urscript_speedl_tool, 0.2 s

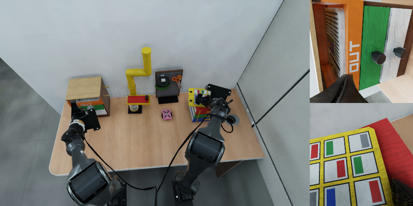R 268 774 523, 8 75 66, 95 15 -27, 99. L -371 730 448, -22 48 85, 11 88 -47, 0. Camera 916, -2 83 55, 100 2 0

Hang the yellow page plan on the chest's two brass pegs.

speedl(in_tool([-0.011, -0.057, -0.002, -0.27, 0.09, 0.34]), a=5) # right
rq_move(1) # right
speedl(in_tool([0.000, 0.000, 0.000, 0.00, 0.00, 0.00]), a=5) # left
rq_move(255) # left
